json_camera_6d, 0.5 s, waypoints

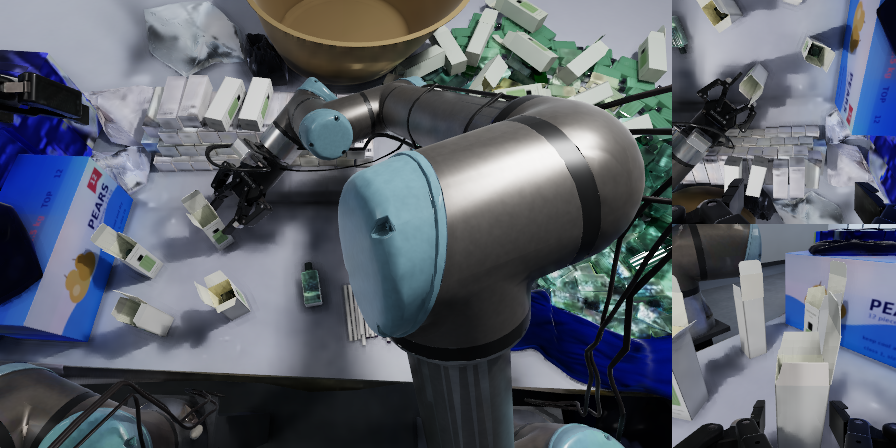R -229 -8 760, -66 73 21, -65 -68 34, 56. L -342 -130 461, 4 -2 100, -100 -4 4, 88. Camera 756, -2 -43 -90
{"right": {"position": [-0.229, -0.008, 0.760], "rotation": [-0.390, -0.092, -0.916, -0.647, -0.681, 0.344], "gripper": 0.056}, "left": {"position": [-0.342, -0.130, 0.461], "rotation": [-0.038, 0.999, 0.018, -0.998, -0.038, 0.042], "gripper": 0.088}}

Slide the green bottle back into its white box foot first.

{"right": {"position": [-0.202, -0.044, 0.743], "rotation": [-0.388, -0.085, -0.918, -0.647, -0.685, 0.337], "gripper": 0.056}, "left": {"position": [-0.342, -0.130, 0.461], "rotation": [-0.038, 0.999, 0.018, -0.998, -0.038, 0.042], "gripper": 0.088}}
